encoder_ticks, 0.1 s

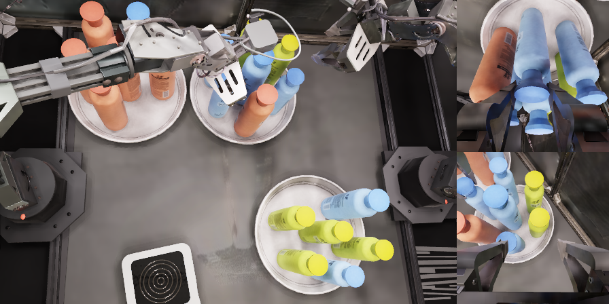R joints -35 -8 10 0 54 0, 254 -122 258, 31 46 -83, 83 -56 0, 65. L joints 24 2 12 4 46 -2, 208 59 190, 20 -44 -88, 92 40 0, 34. Camera -109 192 846, 23 -18 -96, -5 -98 17
1653,1961,2159,2044,2668,2047,65,2322,2066,2185,2091,2573,2022,34

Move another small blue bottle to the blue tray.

1653,1961,2159,2044,2668,2047,66,2322,2068,2201,2093,2562,2024,0
